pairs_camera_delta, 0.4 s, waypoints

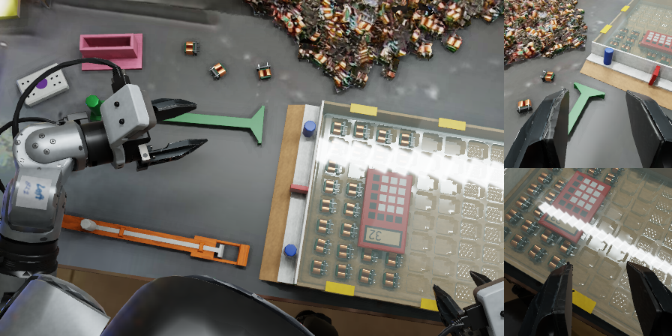R 238 137 610, -24 -53 82, 94 -35 5, 40. L -72 -53 642, 89 -22 39, 32 92 -23, 41. Camera 724, 0 -23 -97

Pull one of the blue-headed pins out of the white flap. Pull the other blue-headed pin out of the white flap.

R: position x=-88 y=-21 z=+9 rotation rx=-6.0 ry=-1.2 rz=-27.6 grip=+1 | L: position x=+115 y=-5 z=+59 rotation rx=-0.2 ry=+1.1 rz=+18.8 grip=-1
